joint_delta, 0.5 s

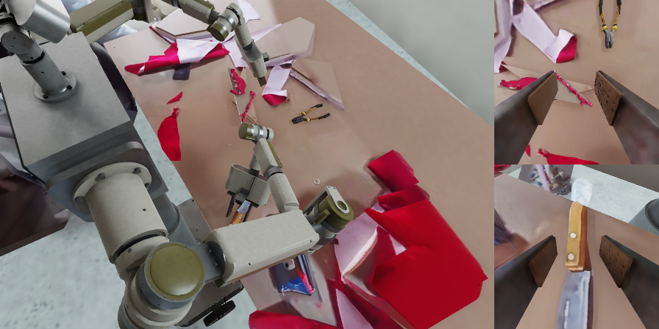R joints -34 86 -74 -91 -112 47, 237 -173 27, -61 -36 -70, -50 87 -1, 54. L joints 6 61 -96 -68 78 -61, 568 195 195, 30 -5 -95, -15 -99 0, 45. Camera 78 -486 983, 27 42 -86, 84 -54 0

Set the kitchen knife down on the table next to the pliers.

R495502506494502496446 L502504502502503497499
